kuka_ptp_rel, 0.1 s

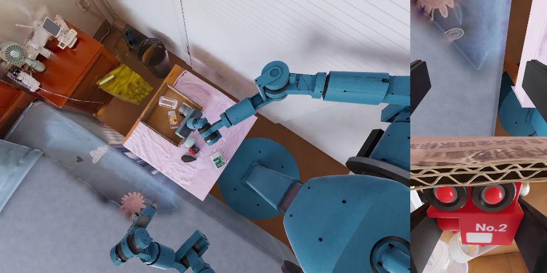R joints -26 109 -10 -40 -123 -57 71, 592 -10 56, 34 11 -93, -2 99 11, 49. L joints -118 -87 105 -109 -12 133 -23, 467 427 188, 2 0 -100, 3 -100 0, 72. Camera 429 21 1052, 3 -4 -100, -83 -56 0

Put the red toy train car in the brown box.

R: PTP_REL {A1 -0.46, A2 0.54, A3 0.07, A4 1.31, A5 0.08, A6 0.37, A7 -0.78}
R: GRIP(34.3)
